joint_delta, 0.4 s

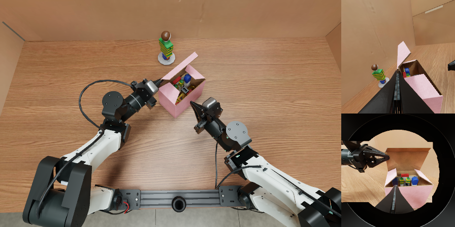R joints 30 71 17 48 -8 0, 307 -51 191, 80 60 -8, 60 -80 1, 0. L joints -13 89 34 55 35 17, 381 58 226, 66 -75 1, -71 -63 -29, 3. Camera 55 32 784, 35 -1 -94, -3 -100 0

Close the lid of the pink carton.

L458491443537452724497
